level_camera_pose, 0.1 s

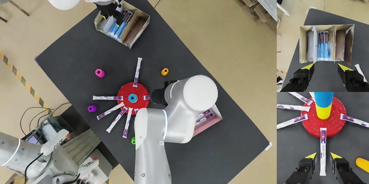R 120 786 17, -16 99 -1, -5 1 100, 34. L -118 692 365, 0 100 0, 86 0 -51, 59. Camera 845, 0 100 5, 100 0 0
R530697254484599499495501600034 L470673341500600500586500449059

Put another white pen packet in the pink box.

R530698254484599499496500600035 L470673341500600500586500449060
